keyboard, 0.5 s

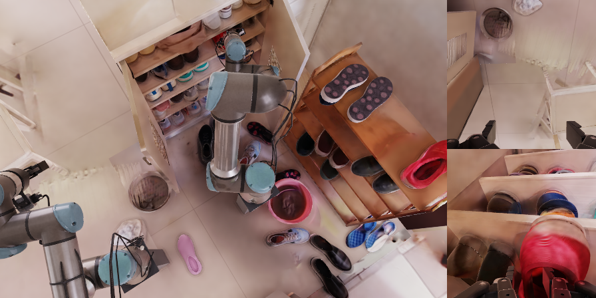R 27 1261 961, -8 66 75, -89 29 -35, 39. L -620 993 233, -24 88 40, -86 0 -51, 87. Camera 1979, 0 95 30, 100 0 0

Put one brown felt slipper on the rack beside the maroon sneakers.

R> d3 r28 s27
